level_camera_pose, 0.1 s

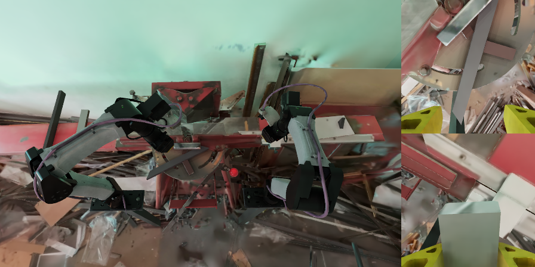R 273 799 419, -8 96 25, 85 -7 53, 33. L -149 720 349, 24 96 11, 70 -9 -71, 46. Camera 919, -2 88 47, 100 2 0
R568700355492596525585493553033 L463680337524596511570491429046

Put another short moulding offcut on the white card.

R576701357491597523586495551000 L466682338518598512562498422045
